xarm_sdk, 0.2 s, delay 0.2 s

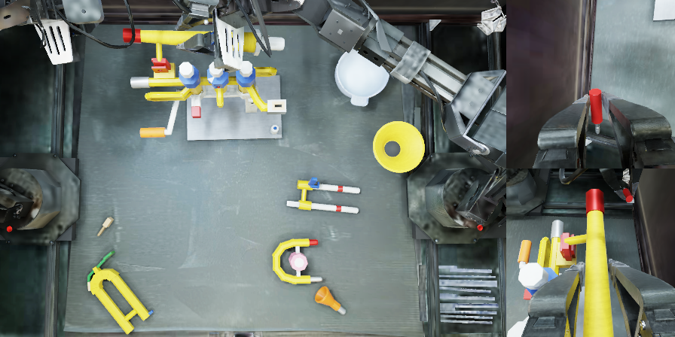R 266 101 268, -2 83 -55, 100 5 3, 23. L 330 273 215, 40 -36 -84, -92 -14 -37, 12. Camera 1 -5 857, 8 -2 -100, 0 -100 2
right.set_servo_cartesian([266.4, 100.5, 268.1, 177.1, -56.3, 95.1])
right.set_gripper_position(315)
left.set_servo_cartesian([329.6, 273.2, 214.5, -156.3, -22.6, -90.8])
left.set_gripper_position(162)

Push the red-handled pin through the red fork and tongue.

right.set_servo_cartesian([266.4, 100.6, 268.1, 177.2, -56.2, 95.0])
right.set_gripper_position(0)
left.set_servo_cartesian([278.0, 239.3, 267.6, -144.4, -24.5, -111.3])
left.set_gripper_position(0)
